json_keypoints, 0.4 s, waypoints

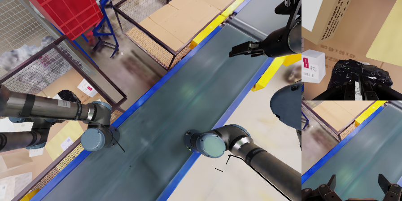R 375 -355 817, 46 2 -89, 3 -100 -1, 87. L 164 794 322, 20 15 -97, -90 43 -12, 11. Camera 72 -7 1154, 27 3 -96, 4 -100 -2
{"right": {"points": [319.7, -356.6, 924.0, 373.2, -301.0, 817.6, 376.1, -408.1, 817.0]}, "left": {"points": [140.2, 775.8, 438.3, 150.2, 800.7, 320.3, 178.4, 787.2, 324.0]}}

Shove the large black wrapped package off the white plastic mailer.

{"left": {"points": [107.0, 833.9, 357.9, 123.3, 866.4, 243.1, 138.2, 852.8, 243.1]}}
